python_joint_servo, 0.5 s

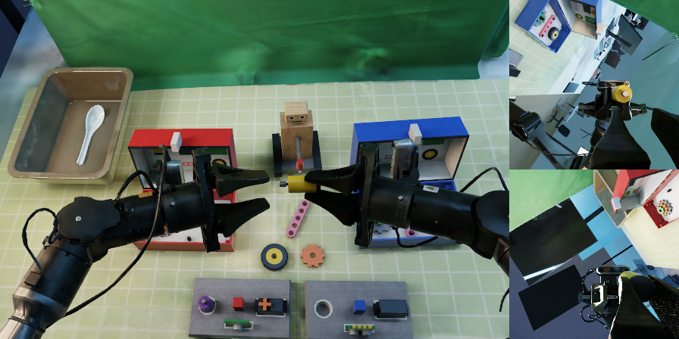R joints 22 73 -56 84 47 24, 271 -21 318, 34 91 -23, -55 -1 -84, 24. L joints -14 67 -55 -78 54 -31, 255 59 334, 36 -90 -23, 54 0 84, 37. Camera -2 5 851, 49 10 -87, 5 -100 -8
right.servo_j([0.382, 1.275, -0.973, 1.465, 0.815, 0.427])
right.gripper.move(0.024)
left.servo_j([-0.249, 1.165, -0.961, -1.365, 0.937, -0.544])
left.gripper.move(0.037)

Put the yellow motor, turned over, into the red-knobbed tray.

right.servo_j([0.382, 1.266, -0.977, 1.473, 0.814, 0.418])
right.gripper.move(0.000)
left.servo_j([-0.249, 1.158, -0.955, -1.375, 0.937, -0.533])
